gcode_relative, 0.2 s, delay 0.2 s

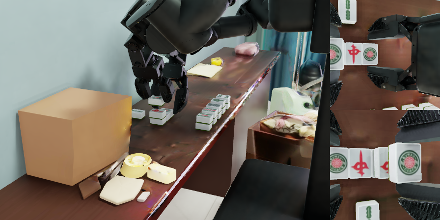R 356 -24 19, 0 48 -88, 100 1 1, 57. L 353 48 86, 1 -47 -88, -100 -2 0, 45. Camera -135 1104 478, 38 -86 -35, -92 -40 0

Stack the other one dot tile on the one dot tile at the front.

T1 G91 G1 X-0.5 Y-0.6 Z8.7 A-0.4 B0.2 C0.0 S32.6
T2 G91 G1 X0.8 Y-0.1 Z-0.2 A0.1 B-0.1 C-0.1 S32.5
